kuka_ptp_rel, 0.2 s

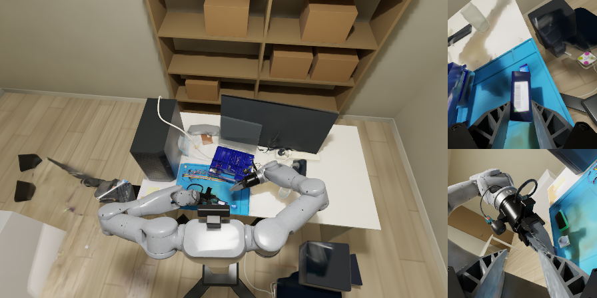R joints -6 -38 -36 -84 94 19 74, 300 -71 151, -37 91 -19, 54 4 -84, 34. L joints 48 -25 -9 -124 -5 6 -27, 261 4 60, 11 -75 -65, -84 27 -46, 23. Camera -170 -42 1329, 52 1 -85, 1 -100 -1

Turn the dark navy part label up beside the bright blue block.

R: GRIP(35.1)
L: PTP_REL {A1 -0.60, A2 -2.58, A3 -0.76, A4 1.79, A5 -6.54, A6 6.30, A7 -3.28}
L: GRIP(0.0)
